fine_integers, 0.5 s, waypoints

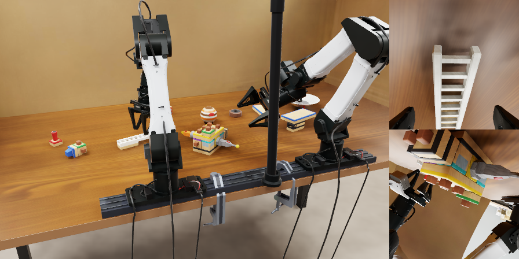R 204 -74 116, 17 89 -42, -94 2 -34, 95. L 350 245 51, -16 26 -95, -94 -34 6, 64. Camera -722 420 517, 87 -30 -40, -33 -95 -1
20397,-7359,11585,-15909,13082,6295,9537,35043,24517,5137,-24347,17332,4248,6355

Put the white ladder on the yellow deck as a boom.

20380,-7348,11582,-15921,13076,6318,9577,33859,28415,7558,-24998,18824,1240,6498
